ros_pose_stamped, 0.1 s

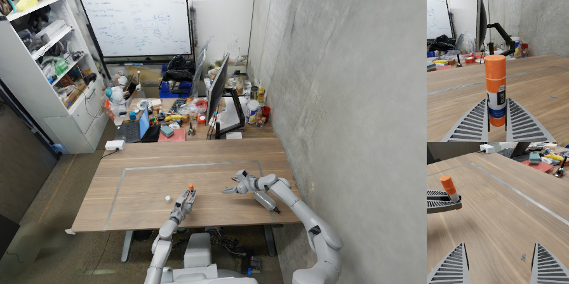R 642 -68 157, 42 61 -67, 80 -60 -4, 108. L 642 162 107, 89 -35 -28, -37 -93 -1, 28. Camera -41 43 1286, 68 -2 -73, -5 -100 -2
right_pose: {position: {x: 0.6418, y: -0.0678, z: 0.1570}, orientation: {x: -0.823, y: -0.399, z: -0.353, w: 0.198}}
right_gripper: {position: 0.1081}
left_pose: {position: {x: 0.6419, y: 0.1623, z: 0.1070}, orientation: {x: 0.787, y: -0.154, z: 0.588, w: 0.110}}
left_gripper: {position: 0.0278}

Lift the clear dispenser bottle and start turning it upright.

right_pose: {position: {x: 0.6367, y: -0.1004, z: 0.1541}, orientation: {x: -0.854, y: -0.395, z: -0.297, w: 0.163}}
right_gripper: {position: 0.1102}
left_pose: {position: {x: 0.6264, y: 0.1907, z: 0.1000}, orientation: {x: 0.793, y: -0.097, z: 0.597, w: 0.071}}
left_gripper: {position: 0.0208}
